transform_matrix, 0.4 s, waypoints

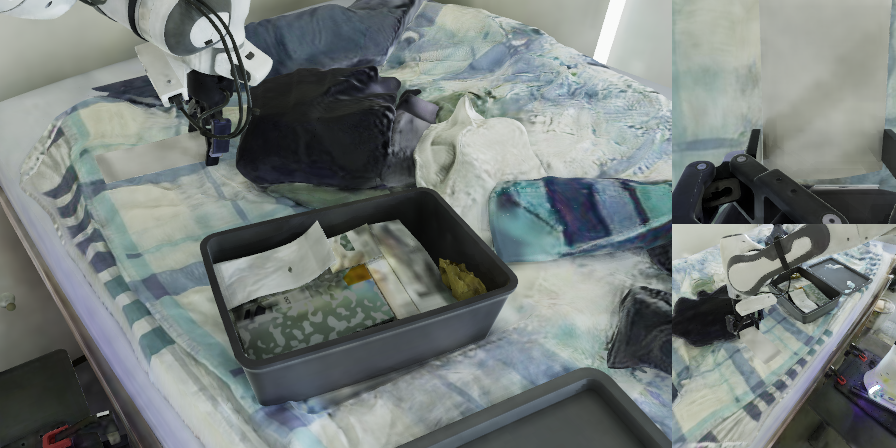R 504 329 126, -17 19 -97, 10 98 17, 85. Camera 216 -528 672, 42 65 -63, 84 -55 0
matrix: -0.981 0.097 -0.166 0.504 0.065 0.980 0.187 0.329 0.181 0.173 -0.968 0.126; gripper: 0.085

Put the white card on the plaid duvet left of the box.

matrix: -0.982 0.105 -0.155 0.508 0.078 0.982 0.173 0.372 0.170 0.158 -0.973 0.056; gripper: 0.060
